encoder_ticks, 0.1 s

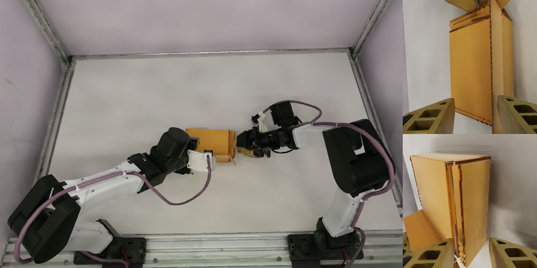R joints 17 105 48 -5 -49 34, 303 -81 41, 7 81 -58, -6 -58 -82, 28. L joints -44 78 37 -1 -3 61, 271 53 100, 56 -48 -67, -75 5 -66, 35. Camera -141 21 943, 49 2 -87, -1 -100 -3
2241,3238,2591,1988,1486,2437,28,1550,2941,2474,2039,2017,2741,35

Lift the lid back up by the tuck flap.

2241,3234,2589,1988,1486,2438,27,1550,2915,2493,1989,2038,2744,30
